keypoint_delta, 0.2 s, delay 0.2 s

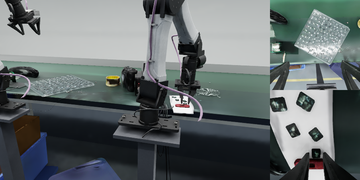R 220 317 792, 0 100 8, 98 1 -21, 23. L -524 37 1013, 13 89 44, 97 -2 -26, 90. Camera 337, 0 32 95, 100 0 0

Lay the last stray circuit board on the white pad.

R501482502515500511506498512
